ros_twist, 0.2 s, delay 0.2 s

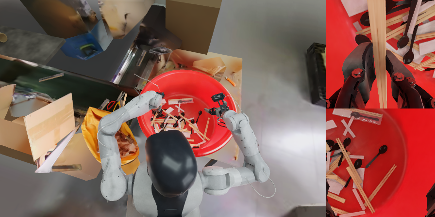R 453 -343 284, 77 20 -60, 26 -96 1, 126. L 512 28 132, 15 -10 -98, -43 -90 3, 12. Camera -103 20 1257, 50 -3 -87, -6 -100 0

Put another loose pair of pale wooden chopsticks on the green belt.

right_twist: {linear: {x: 0.000, y: 0.000, z: 0.000}, angular: {x: 0.00, y: 0.00, z: 0.00}}
right_gripper: {position: 0.126}
left_twist: {linear: {x: 0.004, y: 0.007, z: 0.183}, angular: {x: 0.04, y: -0.03, z: 0.04}}
left_gripper: {position: 0.000}
